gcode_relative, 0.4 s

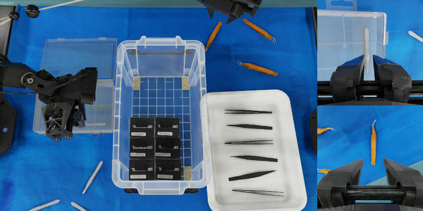R 290 -145 84, -17 9 -98, 46 89 0, 36. L 23 195 34, -21 -36 -91, -97 -4 24, 13. Camera -163 -2 766, 30 2 -95, 2 -100 -1

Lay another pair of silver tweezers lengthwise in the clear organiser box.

T1 G91 G1 X0.0 Y0.0 Z0.0 A0.0 B0.0 C0.0 S34.8
T2 G91 G1 X0.3 Y0.1 Z1.0 A0.0 B0.0 C0.0 S12.8
